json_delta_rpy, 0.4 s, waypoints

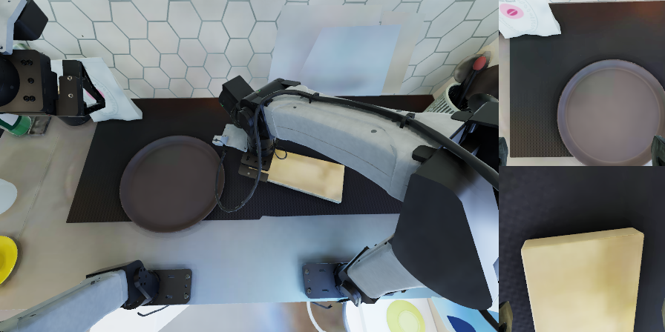R 295 -41 60, 16 -5 -99, 93 -31 17, 98. L 278 270 301, 46 1 -89, -1 -100 -2, 98. Camera 54 1 549, 40 -2 -92, -3 -100 1

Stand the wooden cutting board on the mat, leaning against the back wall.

{"right": {"position": {"x": 1.3, "y": -2.4, "z": -24.9}, "rotation": {"roll": -0.1, "pitch": 0.6, "yaw": 0.3}}}
